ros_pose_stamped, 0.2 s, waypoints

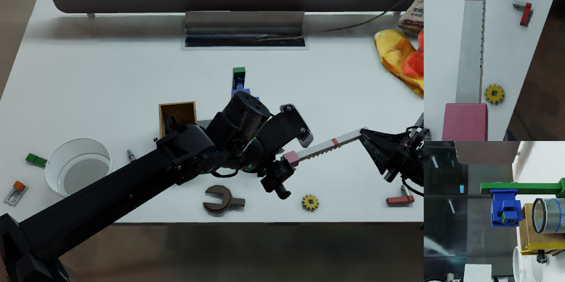R 392 -272 235, 61 79 -7, -4 -5 -100, 14. L 329 -115 238, 29 -68 -68, -89 -45 7, 40. Camera -4 -5 852, 51 4 -86, 6 -100 0
right_pose: {position: {x: 0.3921, y: -0.2718, z: 0.2346}, orientation: {x: -0.691, y: 0.238, z: -0.222, w: 0.645}}
right_gripper: {position: 0.0137}
left_pose: {position: {x: 0.3289, y: -0.1146, z: 0.2380}, orientation: {x: 0.787, y: -0.468, z: 0.326, w: 0.237}}
left_gripper: {position: 0.0403}

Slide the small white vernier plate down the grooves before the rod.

right_pose: {position: {x: 0.3921, y: -0.2716, z: 0.2346}, orientation: {x: -0.691, y: 0.237, z: -0.222, w: 0.645}}
right_gripper: {position: 0.0000}
left_pose: {position: {x: 0.3202, y: -0.0932, z: 0.2580}, orientation: {x: 0.788, y: -0.466, z: 0.326, w: 0.236}}
left_gripper: {position: 0.0402}
